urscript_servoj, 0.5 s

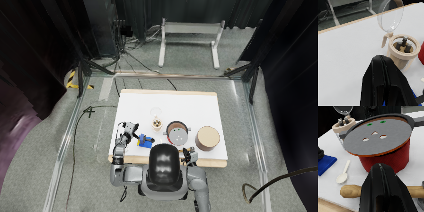R joints 32 -14 11 -5 22 -17 22, 203 -128 115, 91 38 -18, 33 -91 -24, 0. L joints -3 35 8 -18 -22 34 -30, 329 170 194, 81 -47 -34, -51 -86 0, 0. Camera -124 22 1224, 50 1 -87, 2 -100 0
servoj([0.5618, -0.2413, 0.1879, -0.0946, 0.3889, -0.2993, 0.3785]) # right
rq_move(255) # right
servoj([-0.0452, 0.6027, 0.1410, -0.3169, -0.3906, 0.5905, -0.5269]) # left
rq_move(255) # left

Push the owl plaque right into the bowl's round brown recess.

servoj([0.5917, -0.4090, 0.2275, -0.4040, -0.1757, -0.0473, 0.2308]) # right
